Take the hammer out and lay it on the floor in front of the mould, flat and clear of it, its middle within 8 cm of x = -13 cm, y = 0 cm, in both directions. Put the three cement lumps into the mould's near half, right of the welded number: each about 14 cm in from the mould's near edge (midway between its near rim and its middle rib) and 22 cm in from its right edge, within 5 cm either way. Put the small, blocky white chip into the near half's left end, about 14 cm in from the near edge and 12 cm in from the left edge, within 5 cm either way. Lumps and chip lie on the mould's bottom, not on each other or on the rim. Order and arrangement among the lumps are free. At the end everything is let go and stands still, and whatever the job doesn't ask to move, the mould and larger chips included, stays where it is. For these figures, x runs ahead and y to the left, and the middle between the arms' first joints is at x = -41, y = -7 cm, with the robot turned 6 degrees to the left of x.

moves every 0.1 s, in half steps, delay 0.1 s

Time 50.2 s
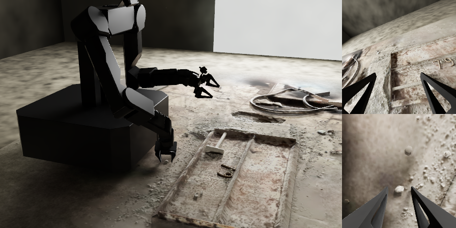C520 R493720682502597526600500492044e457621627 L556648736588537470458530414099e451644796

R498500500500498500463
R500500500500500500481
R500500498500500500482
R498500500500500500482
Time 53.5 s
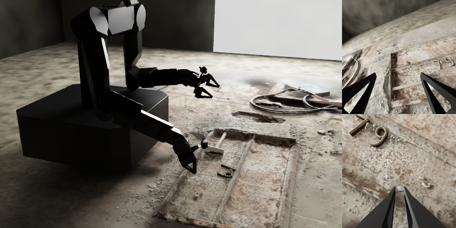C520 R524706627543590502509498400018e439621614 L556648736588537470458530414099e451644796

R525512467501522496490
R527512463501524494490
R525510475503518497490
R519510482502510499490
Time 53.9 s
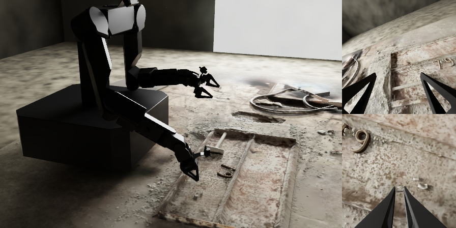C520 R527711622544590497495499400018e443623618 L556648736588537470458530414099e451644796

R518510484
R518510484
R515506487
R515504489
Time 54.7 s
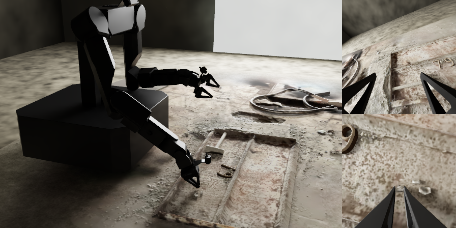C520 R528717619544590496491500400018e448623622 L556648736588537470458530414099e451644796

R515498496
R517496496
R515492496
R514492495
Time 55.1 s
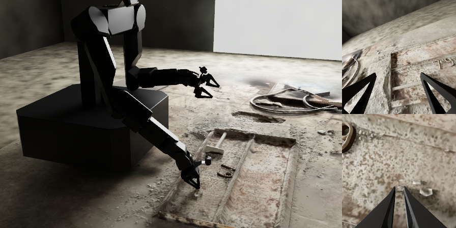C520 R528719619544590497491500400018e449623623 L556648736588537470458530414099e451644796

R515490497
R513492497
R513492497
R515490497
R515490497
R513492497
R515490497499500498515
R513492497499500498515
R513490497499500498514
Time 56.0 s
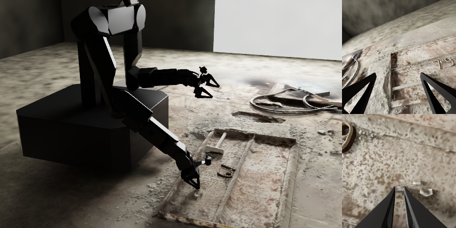C520 R528719619544590496492500400024e450623623 L556648736588537470458530414099e451644796

R513490497
R513490497
R513490499
R513490499
R513470499
R508452500
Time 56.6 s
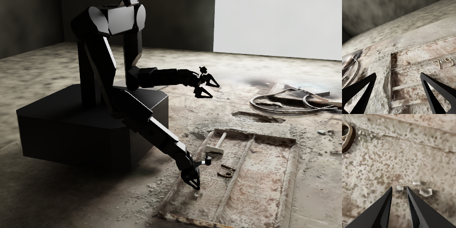C520 R528719619543590495490499400032e449623623 L556648736588537470458530414099e451644796

R508422510501498494500
R493412504
R487402511504498493500
R487396519504496491500
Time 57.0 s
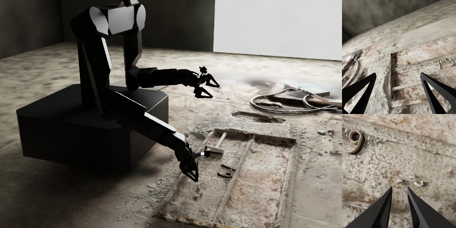C520 R525707619541591494490498401032e440622617 L556648736588537470458530414099e451644796

R488402526502496490500
R486414523502496492500
R487432519503496495500
R489444512
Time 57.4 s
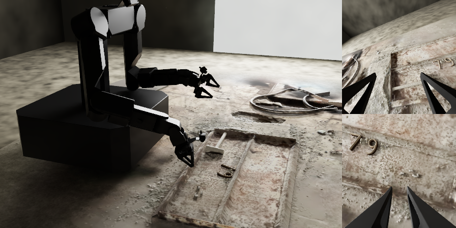C520 R521692623543590495492499400032e430620610 L556648736588537470458530414099e451644796

R495466503
R500482500
R501492496
R501492494
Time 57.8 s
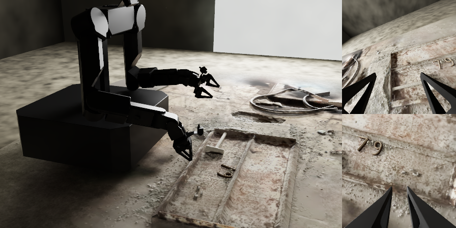C520 R520688625545589496492500400032e427619609 L556648736588537470458530414099e451644796

R501494494
R501494496
R502496499
R500496498
R501496496
R500498498
R501498496
R501498496
R501498496
R501498496
R501498496
R501498496
R501498496
hold
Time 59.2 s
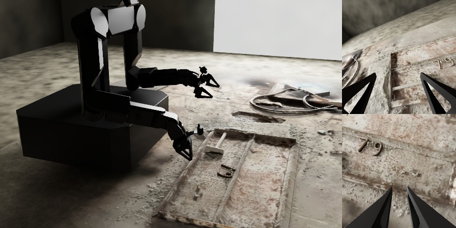C520 R520687624545589496492500400032e427619608 L556648736588537470458530414099e451644796

L500504492500502500500e504500499
L500514465501510504500e518500494
L498534423504524509500e540500487
L496548382505536514500e564498481
L489564359506544518500e580496474
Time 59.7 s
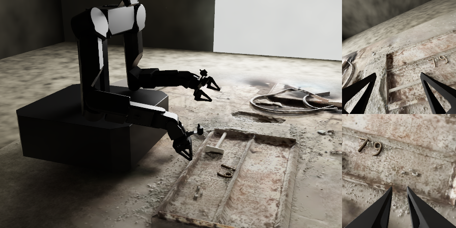C520 R520687624545589496492500400032e427619608 L555652727583540462448530420099e456643794

L477578348512550519500e594490469
L466592354520554521500e603482467
L453602365528560521500e611472465
L450610391534560521500e616464464
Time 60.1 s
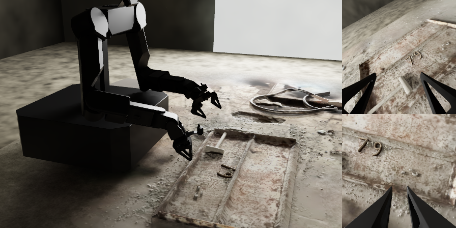C520 R520687624545589496492500400032e427619608 L548666696558554439420527447099e473641787

L454618427540556520500e616454462
L464622469547552518500e614444462
L481622512552548513500e610436463
L506614553555540509500e603430465
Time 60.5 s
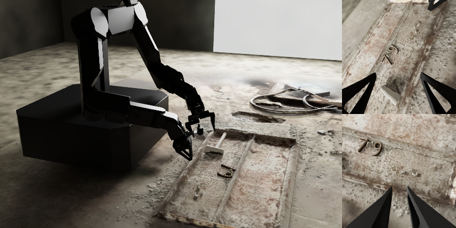C520 R520687624545589496492500400032e427619608 L537686680524575439403525492099e495633779

L531598586558530508500e594426467
L556578610558524506500e584424469
L575554623555516501500e573424472
L584532628549508500500e563428476
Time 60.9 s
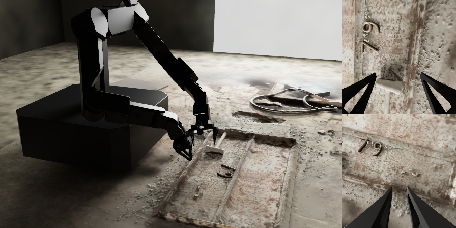C520 R520687624545589496492500400032e427619608 L541703693508594467404516524099e512620771

L583516625544506498500e551436484
L576502609535500498500e538446487
L561494587525496498500e529460493
L540494555515498497500e517474498
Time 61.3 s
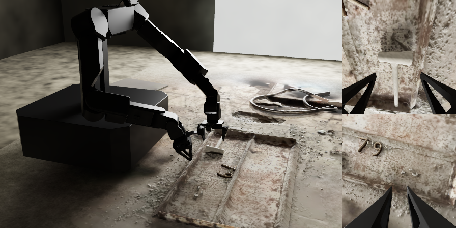C520 R520687624545589496492500400032e427619608 L554706713507599492406509533099e521609767

L520496529506498499500e508488500
L509500514
L506498510
L506498510
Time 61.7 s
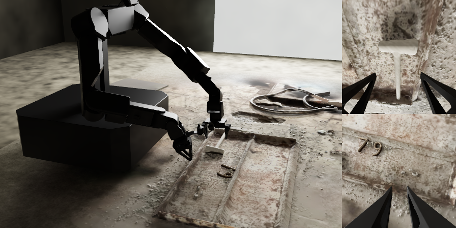C520 R520687624545589496492500400032e427619608 L557706717508600497406509533099e523606766

L506496508
L506496508
L506496508
L506496508
L506496508
L506498508
L505498505
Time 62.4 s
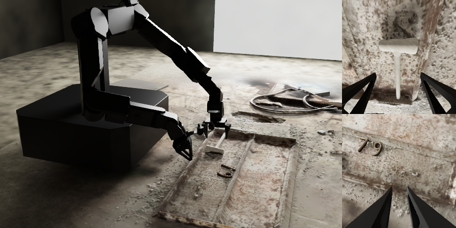C520 R520687624545589496492500400032e427619608 L557705718508600497406508533099e523606766

hold
hold
hold
L504518501499500498460
L508534500499500494460
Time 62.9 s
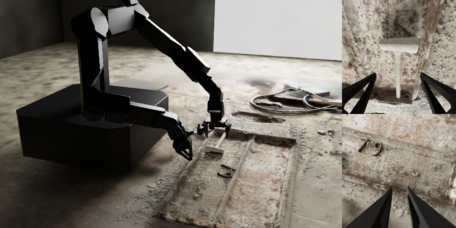C520 R520687624545589496492500400032e427619608 L557705718508600497406508532099e523606767

L505530505503500495471
L496532493503504497491
L494532484501506496500
L492536490506506493500
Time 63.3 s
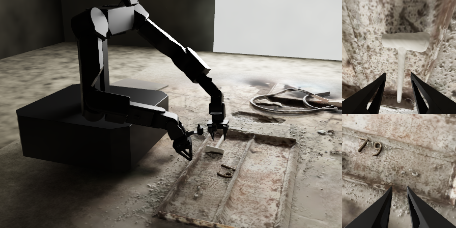C520 R520687624545589496492500400032e427619608 L561709720510599494405512529055e523606763

L493528494503506495500
L488528497504506499500
L484530498504506499500
L483530494504506499500
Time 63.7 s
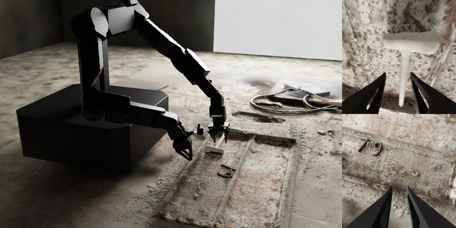C520 R520687624545589496492500400032e427619608 L562712719513599494405514529055e522607758

L481528493504506501500
L482526498506504499485
L483524496506506499485
L481520495504506501460
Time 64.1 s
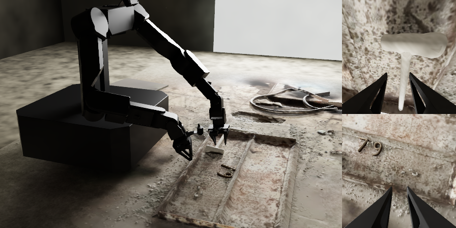C520 R520687624545589496492500400032e427619608 L562715719513599494405514529044e521608754

L486516497504506499461
L493512494503504497473
L500500500500500500500
L500500500
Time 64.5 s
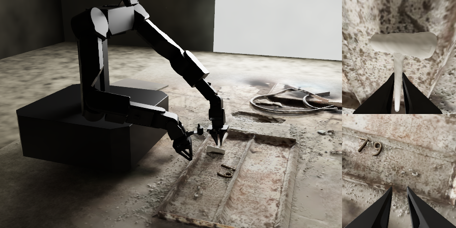C520 R520687624545589496492500400032e427619608 L561716719511599495405512530017e520608752

L497502495
L493504496500500500514
L491482496500502500484
L491460496498500501483
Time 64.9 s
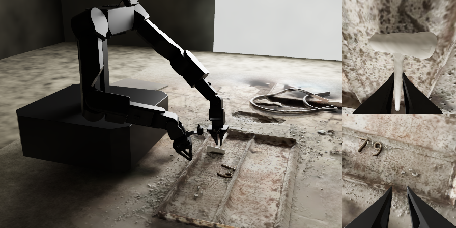C520 R520687624545589496492500400032e427619608 L561715720512599497405512530016e521608754

L480432483493502502486
L467414467493504502500
L442424441487508503500
L429446437489508503500
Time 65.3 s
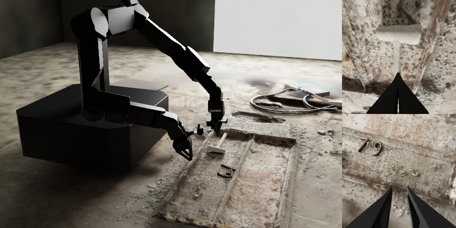C520 R520687624545589496492500400032e427619608 L559703722511599500405511528000e523606770

L425462445491508504500
L413486458494506507500
L410494466496504507500
L414496465497504505500
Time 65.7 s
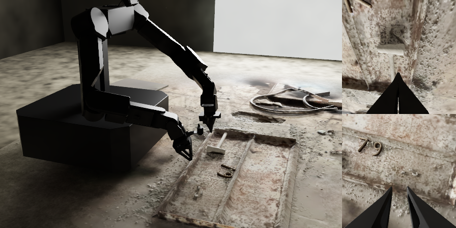C520 R520687624545589496492500400032e427619608 L548696714511599498406511531000e522607777

L415498461495504505500
L414502463495502505500
L412504462497502505500
L410508457496504507500
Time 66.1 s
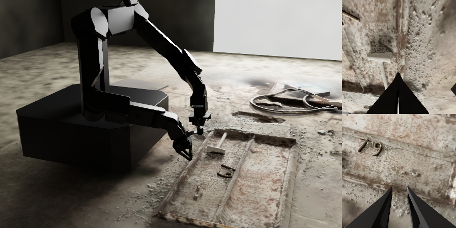C520 R520687624545589496492500400032e427619608 L536696711510599499406510532000e518612778

L410512454494504507500
L406512446494504507500
L404520448496506507500
L409526451497506505500
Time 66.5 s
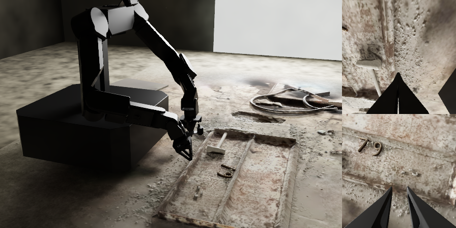C520 R520687624545589496492500400032e427619608 L522698706507600499405507531000e514618777

L419530460497506503500
L429538468498506501500
L446542475
L458538477
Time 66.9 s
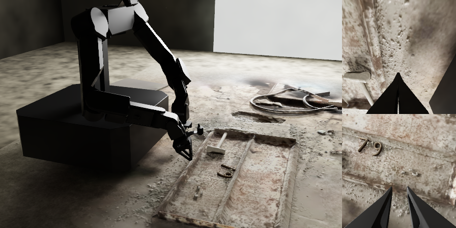C520 R520687624545589496492500400032e427619608 L510704700504600498405505532000e509623773

L470538487
L482536491
L485532492
L484528490
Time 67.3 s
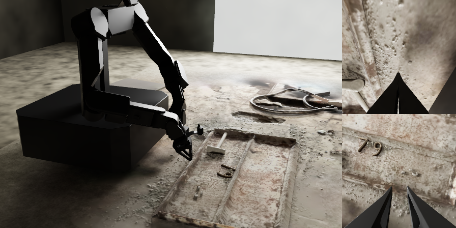C520 R520687624545589496492500400032e427619608 L507710699504600498405505532000e507625770

L484524490
L484518490
L485518492
L486520490
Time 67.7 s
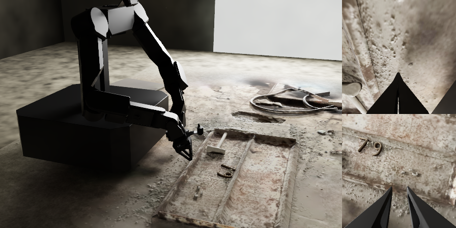C520 R520687624545589496492500400032e427619608 L507713699504600498405504532000e506626768

L484520490
L484518490
L484514490
L484510490
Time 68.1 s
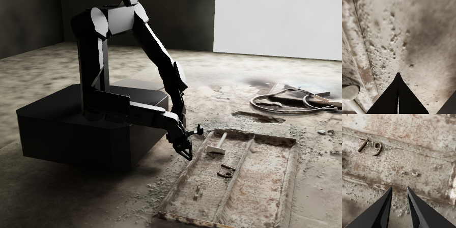C520 R520687624545589496492500400032e427619608 L507715699504600498405504531000e505626767

L484506488
L482506487
L482506487
L484506488
L484506488
L484502490
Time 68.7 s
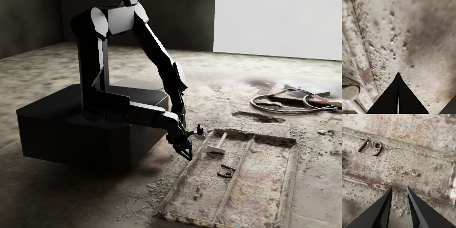C520 R520687624545589496492500400032e427619608 L507716699505600498406505532000e505627767

L489502493
L489502493
L489502493
L489502493
L489502493
L491502494
L495500495
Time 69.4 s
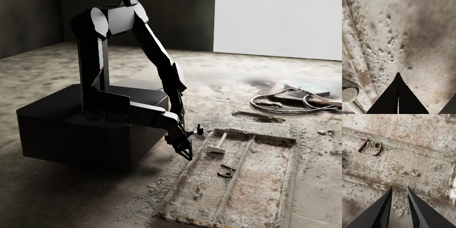C520 R520687624545589496492500400032e427619608 L505716698505600498406505533000e504627766

hold
hold
hold
hold
hold
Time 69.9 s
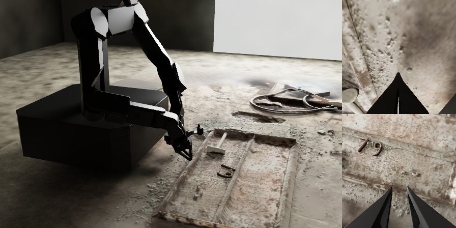C520 R520687624545589496492500400032e427619608 L505716698505600498406505533000e504627766

L502476500
L502452500
L524426502495500503540
L553416517495496503540
L583436531496494499540
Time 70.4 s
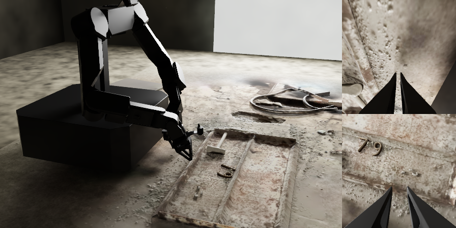C520 R520687624545589496492500400032e427619608 L503710698505600499407505536009e505627768

L595450523495494497533
L589464524497492497520
L555478520498492501509
L562484525498492501500
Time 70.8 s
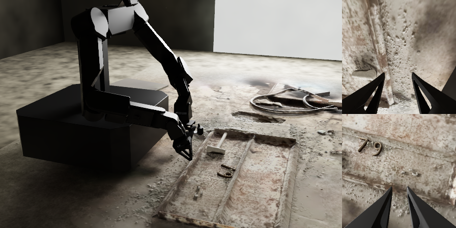C520 R520687624545589496492500400032e427619608 L517701702508600498407508536060e511620774

L573488530498494500500
L597486540499490496500
L576488533501490496500
L574492534501492496500
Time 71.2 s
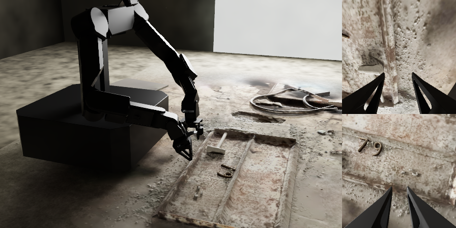C520 R520687624545589496492500400032e427619608 L526701705509600496407509535061e515617775

L577496531
L601494541501492494500
L585492539504492491500
L577498539504494493500
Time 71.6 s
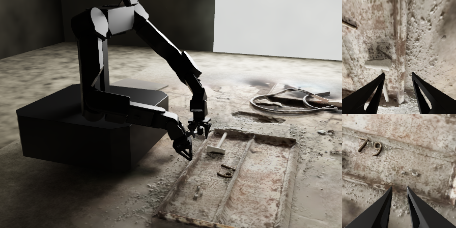C520 R520687624545589496492500400032e427619608 L537701708509599494406510534061e518613775

L577504537499496494500
L591502541502494492500
L567494529503494495500
L553500527503494495500
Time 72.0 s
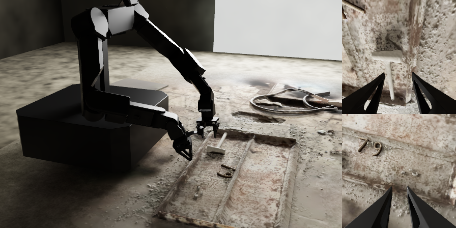C520 R520687624545589496492500400032e427619608 L548702713512599493406513532061e520610774

L543506517
L545506517
L545498509501498494500
L538496505501498494500
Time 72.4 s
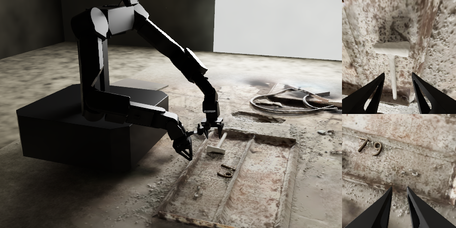C520 R520687624545589496492500400032e427619608 L554705717513599494406514531061e521608772

L528500505
L524502504
L522502501
L524502502
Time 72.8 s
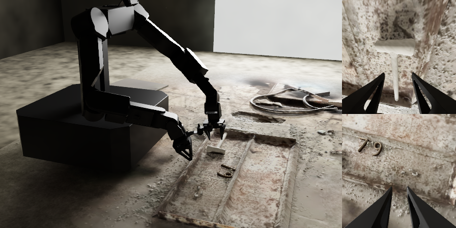C520 R520687624545589496492500400032e427619608 L556707718513599494406514531061e522608770

L524500502
L522494501
L520490501
L519488498
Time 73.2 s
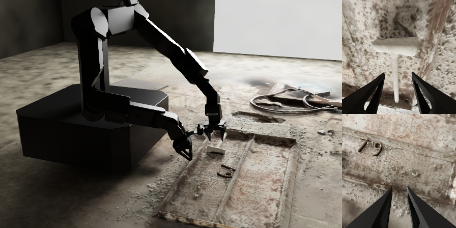C520 R520687624545589496492500400032e427619608 L557709718513599495406514531061e522608767

L519488498
L517488498
L517488498
L517486496
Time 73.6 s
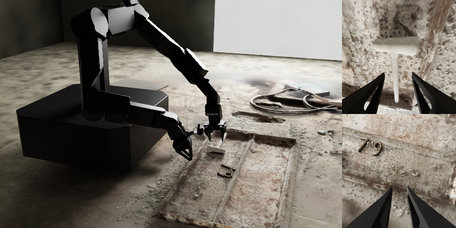C520 R520687624545589496492500400032e427619608 L557709719513599495406514531061e522608767

L517488496
L517486496
L517486496
L517486496
L517488496
L517488496
L517486496
L517486498
L517486496
L515486496
L515486496
L515486496
L515488496
L517486496
L513490497
L511492498
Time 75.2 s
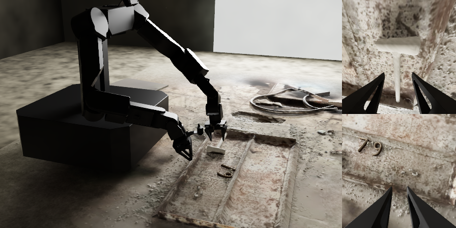C520 R520687624545589496492500400032e427619608 L558709718514599495406515531061e522608767

L508494500
L508494500
L515506497499500498491
L520518495499500498491
L519514498503498497495
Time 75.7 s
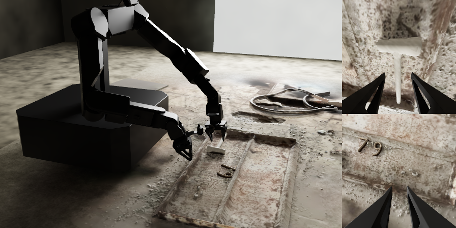C520 R520687624545589496492500400032e427619608 L559710718514599493406515531055e522608766

L516510500
L517510504
L517514506
L514508503
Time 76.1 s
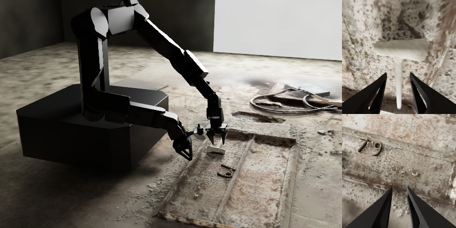C520 R520687624545589496492500400032e427619608 L560714717515599494406516531052e521609759

L514506503
L514508503
L513510505
L510506502502498499493
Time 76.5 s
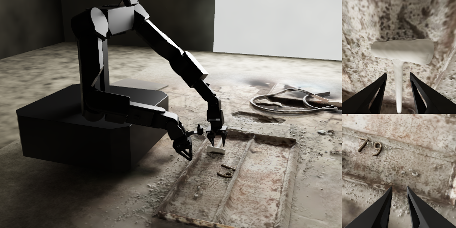C520 R520687624545589496492500400032e427619608 L560717717515599494406516531052e520609754

L509504504502498499493
L511500507500498498495
L511496507
L507496504
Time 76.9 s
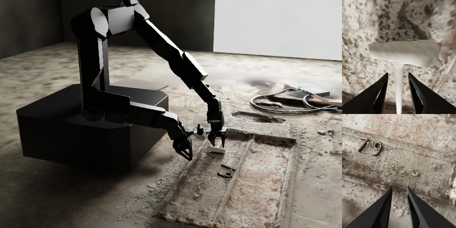C520 R520687624545589496492500400032e427619608 L560718717515599494406516531045e519610751

L507496504
L509496506
L507496504
L507496504
L507496504
L507496504
L507496504
L507496504
L507496504
L507496504
L507496504
L506496501
L504496499
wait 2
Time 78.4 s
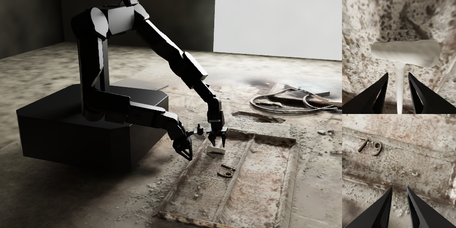C520 R520687624545589496492500400032e427619608 L561717717515599494406516531045e519609751

hold
L500498498500500502460
L500500500500500502460
L505500505500500500470
L506500501500500498483
